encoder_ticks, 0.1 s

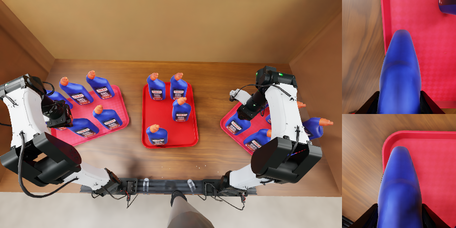R joints -14 97 90 -82 1 -58, 298 -323 184, 0 0 -100, 70 -72 0, 39. L joints 38 100 93 -84 -1 -74, 249 437 190, 0 0 -100, 92 39 0, 37. Camera 5 6 811, 42 -1 -91, 1 -100 1
1888,3157,3075,1114,2057,1383,39,2483,3182,3110,1088,2041,1208,37

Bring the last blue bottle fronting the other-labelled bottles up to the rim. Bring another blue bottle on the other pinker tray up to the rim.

1888,3158,3080,1113,2059,1384,0,2483,3182,3111,1088,2041,1208,0
